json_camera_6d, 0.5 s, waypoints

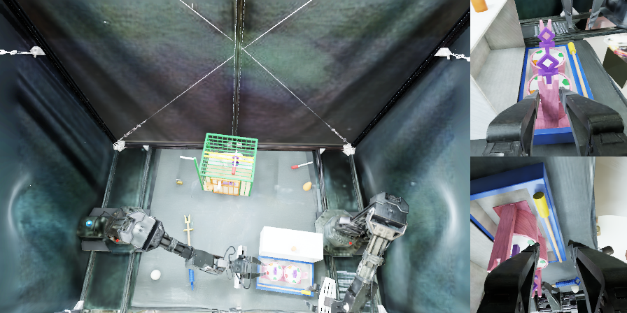R 271 523 999, -36 30 88, -32 85 -42, 30. L 111 444 1046, 96 21 17, -12 90 -42, 22. Camera 1234, 2 -44 -90
{"right": {"position": [0.271, 0.523, 0.999], "rotation": [0.877, 0.432, 0.213, -0.318, 0.851, -0.418], "gripper": 0.030}, "left": {"position": [0.111, 0.444, 1.046], "rotation": [0.241, -0.385, -0.891, -0.119, 0.899, -0.421], "gripper": 0.022}}

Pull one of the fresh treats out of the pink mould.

{"right": {"position": [0.215, 0.511, 0.937], "rotation": [0.572, 0.805, -0.159, -0.809, 0.522, -0.270], "gripper": 0.030}, "left": {"position": [0.111, 0.444, 1.045], "rotation": [0.241, -0.385, -0.891, -0.119, 0.899, -0.421], "gripper": 0.000}}
